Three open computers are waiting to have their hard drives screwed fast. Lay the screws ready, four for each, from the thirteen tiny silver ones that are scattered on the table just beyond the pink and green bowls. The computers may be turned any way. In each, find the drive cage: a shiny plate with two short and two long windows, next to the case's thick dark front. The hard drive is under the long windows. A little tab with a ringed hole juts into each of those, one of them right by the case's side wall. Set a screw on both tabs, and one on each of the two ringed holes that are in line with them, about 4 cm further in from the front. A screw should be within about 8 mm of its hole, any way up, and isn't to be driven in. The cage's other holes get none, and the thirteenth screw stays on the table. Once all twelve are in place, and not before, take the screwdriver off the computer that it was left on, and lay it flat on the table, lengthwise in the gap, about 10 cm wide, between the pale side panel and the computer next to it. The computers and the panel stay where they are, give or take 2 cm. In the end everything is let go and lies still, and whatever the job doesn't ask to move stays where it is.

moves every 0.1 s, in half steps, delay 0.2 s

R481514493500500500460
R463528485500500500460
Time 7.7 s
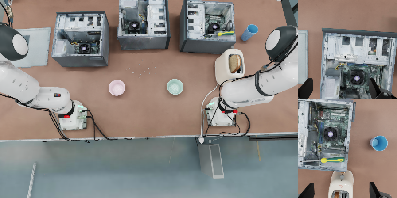C575 R654670446501600500600499506089e633622331 L360674452501600509599498510090e365623328

R442544478500502500460
R428550469502504501460
R421550458503504499469
R421548452504504499480
R423546448504504499494
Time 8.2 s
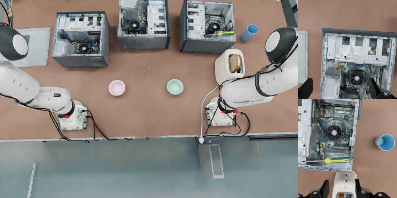C575 R645678445501600498600499506032e632621329 L360674452501600509599498510090e365623328

R427548449
R428548450
R428550452
R428550452504504499500
R427550454504504499500
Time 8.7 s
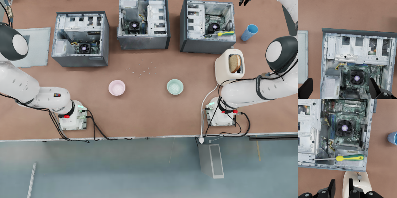C575 R631688439501600498600499506026e630620321 L360674452501600509599498510090e365623328

R427548454506504502500
R426548456506504502500
R425546455506506502500
R423546454505506504500
R423546454505506504500
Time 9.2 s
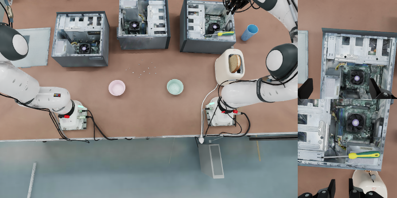C575 R617699433503600498600497505026e628620316 L360674452501600509599498510090e365623328

R423546454505506504500
R424546457503506503500
R424546457503504503500
R424544457503504503500
R425544459505506504500
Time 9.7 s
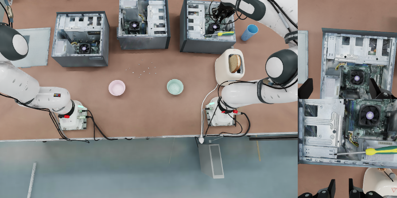C575 R603710428503600498600497504026e627620313 L360674452501600509599498510090e365623328

R425544459504506506500
R425544459504506506500
R426544457502506505500
R427546460503506503500
R425546461503506503500
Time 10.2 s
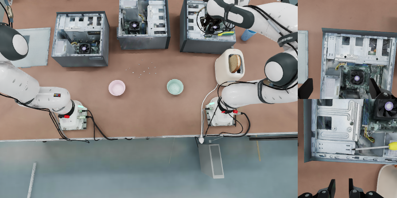C575 R589720422502600499600498502026e625620313 L360674452501600509599498510090e365623328

R423550465503504503500
R423552467501504504500
R422554469501506504500
R421556473501506504500
R421556473501506504500
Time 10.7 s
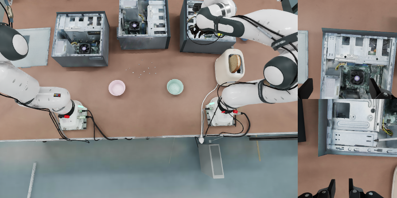C575 R576729415502600500600498502026e623620314 L360674452501600509599498510090e365623328

R421556473499506504500
R421556473499506504500
R421556473499506504500
R421558473499504504500
R421558473
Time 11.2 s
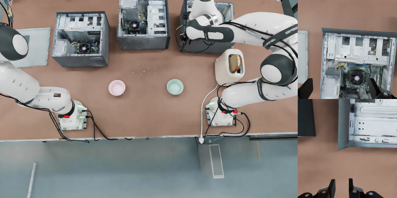C575 R562740409502600500600498500026e620620319 L360674452501600509599498510090e365623328

R423558473
R424556476502504501500
R425556478
R424554480
R422554481503504499500
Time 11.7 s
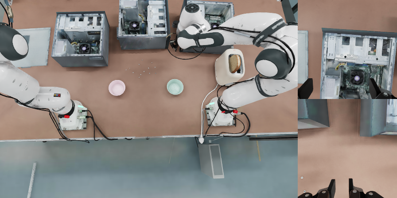C575 R548751403500600499600500498026e616622327 L360674452501600509599498510090e365623328

R419554483
R419554485
R416554486
R416556486499502502500
R414556485
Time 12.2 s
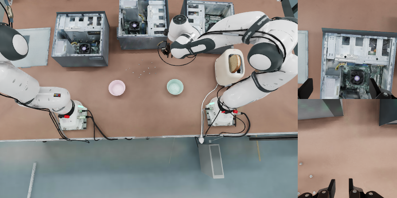C575 R536761397501600500600499497026e610625335 L360674452501600509599498510090e365623328

R414556485500504500500
R416554486
R421550490
R437542497
R452540505
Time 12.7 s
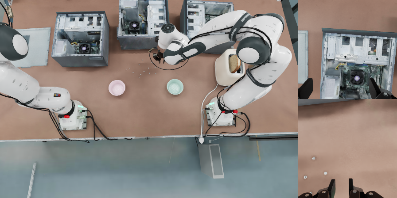C575 R523770392501600499600499496026e603630344 L360674452501600509599498510090e365623328

R463536508
R471532511
R475528510
R478522509
R478518509
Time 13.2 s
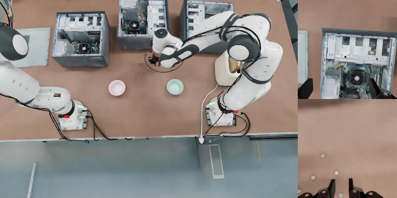C575 R516778389501600498600499496026e597636349 L360674452501600509599498510090e365623328

R482514511
R483508511
R487504513
R489502513
R491500514
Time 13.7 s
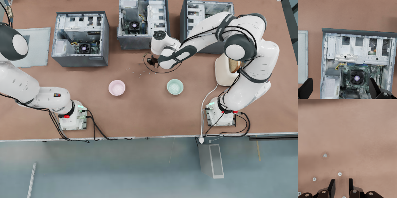C575 R515781389501600498600499496026e595638351 L360674452501600509599498510090e365623328

R492504512
R492508510
R494514504
R495516502
R497512503
